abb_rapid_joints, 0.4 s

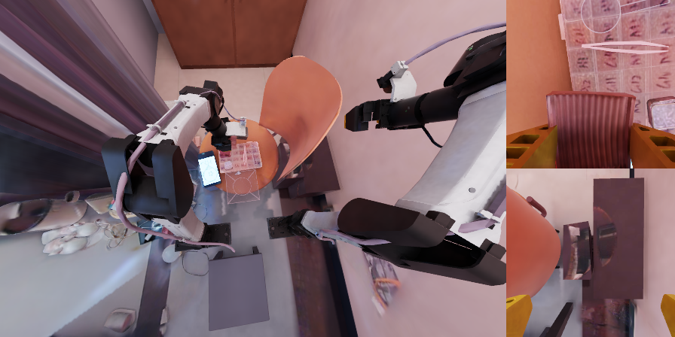R joints -40 90 108 -87 -17 -37, 278 -346 313, 46 1 -89, 1 -100 -1, 94. L joints -13 111 86 -62 16 80, 360 54 102, 2 -27 -96, -100 6 -3, 47. Camera 63 15 631, 30 -9 -95, -11 -99 6
T_ROB_R: MoveAbsJ [-39.9,90.1,108.1,-87.0,-17.4,-37.0], vmax, fine, tool0;
T_ROB_R: g_MoveTo 93.7;
T_ROB_L: MoveAbsJ [-12.8,110.6,86.3,-61.6,15.6,80.2], vmax, fine, tool0;
T_ROB_L: g_MoveTo 46.6;

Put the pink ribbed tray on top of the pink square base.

T_ROB_R: g_MoveTo 94.0;
T_ROB_L: MoveAbsJ [-9.7,111.0,81.4,-58.1,15.7,79.7], vmax, fine, tool0;
T_ROB_L: g_MoveTo 42.5;
